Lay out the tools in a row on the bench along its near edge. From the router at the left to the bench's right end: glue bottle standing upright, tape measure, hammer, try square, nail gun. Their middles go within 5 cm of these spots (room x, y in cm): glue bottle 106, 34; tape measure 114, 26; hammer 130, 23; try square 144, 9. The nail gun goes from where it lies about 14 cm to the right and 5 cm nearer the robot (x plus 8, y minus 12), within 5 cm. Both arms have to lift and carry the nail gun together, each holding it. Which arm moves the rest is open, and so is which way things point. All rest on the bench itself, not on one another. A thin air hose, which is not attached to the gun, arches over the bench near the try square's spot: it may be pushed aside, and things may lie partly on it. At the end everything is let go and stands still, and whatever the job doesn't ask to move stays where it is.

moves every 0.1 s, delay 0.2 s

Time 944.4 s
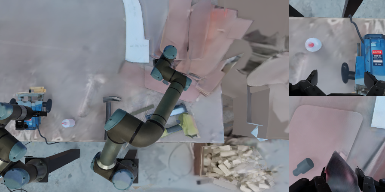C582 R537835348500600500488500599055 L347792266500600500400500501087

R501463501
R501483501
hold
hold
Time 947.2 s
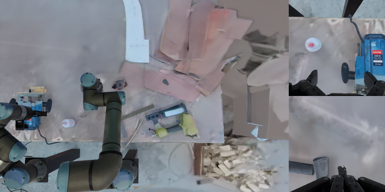C582 R430827308500600500486500599000 L347792266500600500400500501087

R515503508500497500540
R515503508500497500540
R515503508500497500540
R512503506500498500540
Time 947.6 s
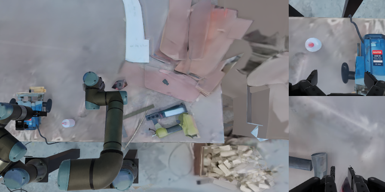C582 R434828309500600500483500599033 L347792266500600500400500501087

R511502506500498500536
R512503506500498500522
R515503508500497500509
R515503508500497500500
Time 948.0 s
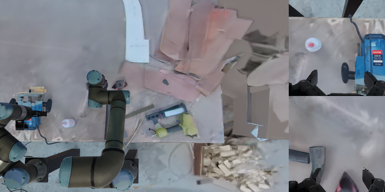C582 R438829311500600500480500598082 L347792266500600500400500501087

R515503508500497500500
R515503507500497500500
R512503506
R511502506500498500500
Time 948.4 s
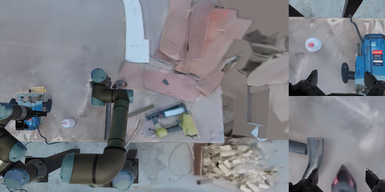C582 R443830314500600500477500597087 L347792266500600500400500501087

R512503506500498500500
R513503507
R512503506500498500500
R510502506500498500500
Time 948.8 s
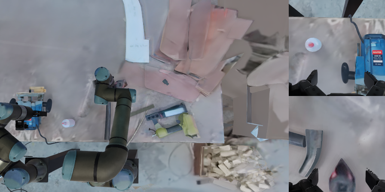C582 R448831316500600500474500597087 L347792266500600500400500501087

R510502505
R509502505500498500500
R508502504
R507501504
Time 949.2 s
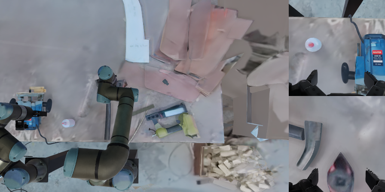C582 R451831318500600500472500596087 L347792266500600500400500501087

R505501503500499500500
R505501503
R504502502
R505501502500499500500
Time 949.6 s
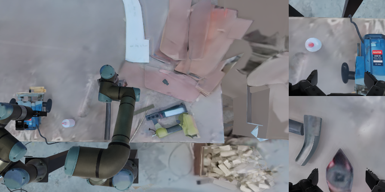C582 R454832319500600500470500595087 L347792266500600500400500501087

R505501502
R505501502
R504501502
R503501502
